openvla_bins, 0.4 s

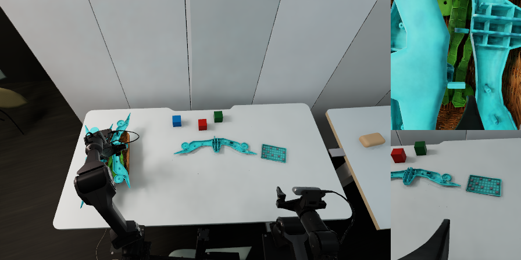R 364 226 831, -1 -40 91, 100 2 1, 100. L -398 123 1071, -3 39 92, 97 -22 12, 51. Camera 1095, -2 -56 -83

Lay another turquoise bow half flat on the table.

128 128 128 128 128 128 255 127 132 136 128 128 128 133
